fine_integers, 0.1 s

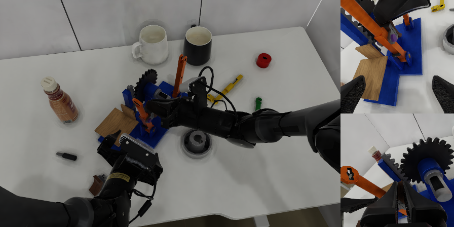R 376 26 130, 49 84 -22, 67 -52 -53, 7. L 295 76 75, 82 -19 -54, -46 -78 -42, 100. Camera 24 15 687, 50 -4 -86, -8 -100 0
37614,2567,13018,-18730,-4481,-10637,688,29469,7560,7533,-24586,9643,-14263,9980

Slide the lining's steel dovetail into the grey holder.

37707,2558,13026,-18716,-4483,-10675,2350,29465,7571,7531,-24578,9664,-14275,9980
